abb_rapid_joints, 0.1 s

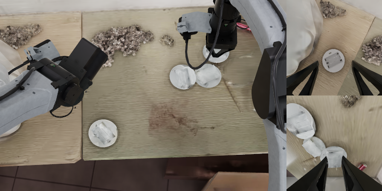R joints 12 139 123 -80 0 -73, 436 -206 40, -9 -2 -100, 99 -9 -9, 36. L joints -34 101 62 -39 -31 -65, 333 178 53, 44 32 -84, 57 -82 -2, 81. Camera -1 -12 839, 36 -1 -93, 0 -100 1
T_ROB_R: MoveAbsJ [12.3,138.7,123.1,-80.2,0.2,-72.7], vmax, fine, tool0;
T_ROB_R: g_MoveTo 36.4;
T_ROB_L: MoveAbsJ [-34.4,100.8,61.7,-38.7,-31.2,-65.2], vmax, fine, tool0;
T_ROB_L: g_MoveTo 81.3;

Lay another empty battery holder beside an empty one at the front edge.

T_ROB_R: MoveAbsJ [12.2,137.5,122.8,-79.9,0.5,-72.8], vmax, fine, tool0;
T_ROB_R: g_MoveTo 23.8;
T_ROB_L: g_MoveTo 81.8;
